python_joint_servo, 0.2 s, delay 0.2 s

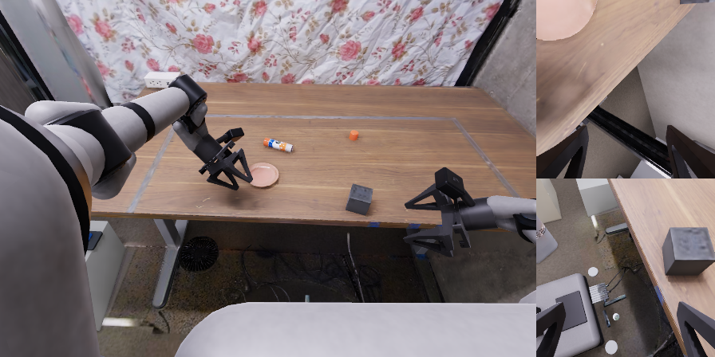R joints 43 58 47 -139 29 21 -72, 382 -235 101, 28 74 -61, 94 -35 0, 89. L joints -53 23 -45 -54 21 74 -85, 506 129 89, -31 -68 -66, -28 -60 75, 61. Torso joints 708. Base. Camera 63 61 561, 69 0 -72, 0 -100 0
right.servo_j([0.748, 1.015, 0.829, -2.428, 0.501, 0.367, -1.264])
right.gripper.move(0.089)
left.servo_j([-0.930, 0.397, -0.788, -0.949, 0.362, 1.293, -1.489])
left.gripper.move(0.061)
torso.move(0.708)
base.move(0.000, 0.000, 0.000)

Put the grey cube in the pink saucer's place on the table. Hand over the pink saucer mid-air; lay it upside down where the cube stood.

base.move(0.019, 0.003, 0.000)
